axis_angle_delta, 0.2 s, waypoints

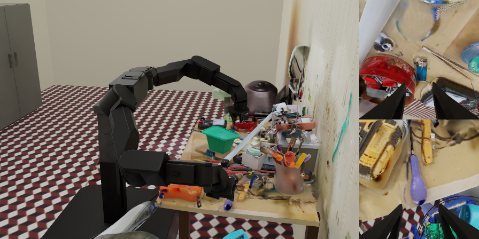R 583 -422 61, 27 48 -83, 94 -30 14, 53. L 609 365 75, -3 26 -97, -89 -45 -10, 38. Base. Camera 613 -1667 818, -15 93 -34, 99 16 0

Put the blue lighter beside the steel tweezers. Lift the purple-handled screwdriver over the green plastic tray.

right position: -0.2 0.2 -0.8; rotation: -0.80 0.36 0.48 1.2; gripper: 5.4
left rotation: -0.78 0.03 -0.62 0.4; gripper: 3.9
base: 0.0 0.0 0.0
